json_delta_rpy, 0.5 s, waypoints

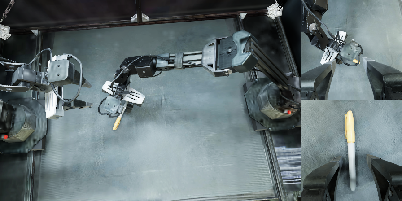R 32 99 12, -39 23 -89, 47 88 2, 42. L 3 160 270, 0 -71 -71, -100 -1 0, 47. Camera -235 3 863, 33 -2 -94, -9 -100 -1

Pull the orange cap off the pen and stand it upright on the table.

{"right": {"position": {"x": -2.3, "y": -3.8, "z": 0.0}, "rotation": {"roll": -0.2, "pitch": -0.6, "yaw": 0.1}, "grip": 0.00}, "left": {"position": {"x": 0.5, "y": -0.1, "z": -0.3}, "rotation": {"roll": 0.1, "pitch": -0.1, "yaw": -0.1}, "grip": 0.73}}
